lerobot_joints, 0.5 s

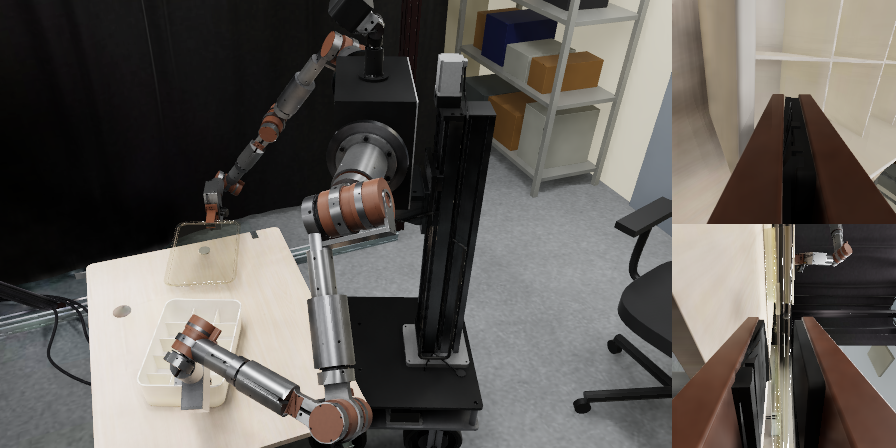R joints -60 70 106 -2 82 108 124, 567 -246 46, -9 100 0, 0 0 100, 10. L joints -67 -47 87 -122 -71 73 -32, 448 435 77, 4 -57 -82, 6 -82 57, 0. Torso joints 446. Base. Camera 133 1371 1153, 2 -83 -56, -100 -2 0
{"right_j1.pos": -59.6, "right_j2.pos": 70.4, "right_j3.pos": 106.0, "right_j4.pos": -1.5, "right_j5.pos": 81.6, "right_j6.pos": 107.7, "right_j7.pos": 123.9, "right_grip.pos": 14, "left_j1.pos": -67.0, "left_j2.pos": -46.8, "left_j3.pos": 87.0, "left_j4.pos": -122.3, "left_j5.pos": -70.9, "left_j6.pos": 72.5, "left_j7.pos": -32.2, "left_grip.pos": 0, "t1.pos": 446.5, "forward.pos": 0.0, "left.pos": 0.0, "turn_left.pos": 0.0}

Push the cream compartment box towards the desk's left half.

{"right_j1.pos": -59.8, "right_j2.pos": 70.4, "right_j3.pos": 110.2, "right_j4.pos": -1.4, "right_j5.pos": 77.3, "right_j6.pos": 107.6, "right_j7.pos": 123.4, "right_grip.pos": 0, "left_j1.pos": -67.0, "left_j2.pos": -46.7, "left_j3.pos": 85.8, "left_j4.pos": -123.4, "left_j5.pos": -71.5, "left_j6.pos": 73.6, "left_j7.pos": -33.1, "left_grip.pos": 0, "t1.pos": 434.6, "forward.pos": 0.0, "left.pos": 0.0, "turn_left.pos": 0.0}
